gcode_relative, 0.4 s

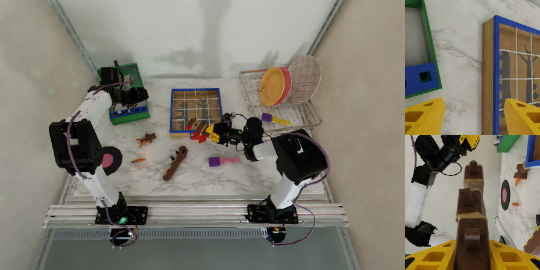R 300 -46 168, 17 99 -2, 0 -2 -100, 22. L 486 260 162, 56 -40 -72, 4 -86 51, 50. Camera -116 -2 854, 51 -2 -86, -1 -100 2

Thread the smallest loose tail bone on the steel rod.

T1 G91 G1 X0.0 Y0.0 Z0.0 A0.0 B0.0 C0.0 S0.0
T2 G91 G1 X53.5 Y58.4 Z-18.3 A21.3 B-0.6 C1.0 S50.7
